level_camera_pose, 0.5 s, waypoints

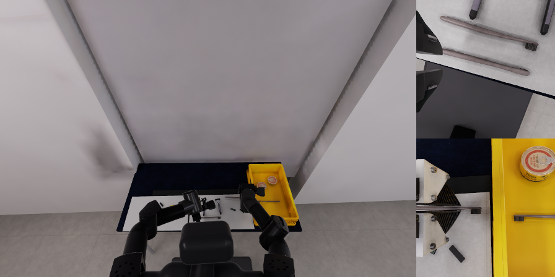R 202 1349 654, 1 96 28, -5 28 -96, 8. L -107 1335 459, 10 99 -13, 27 -16 -95, 21. Camera 1398, -3 73 69, 100 4 0
R550837414501596528495528404008 L473834365510599487527484405021

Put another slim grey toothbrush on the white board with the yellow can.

R550837414502596528495528404000 L454819376555581481560446441023
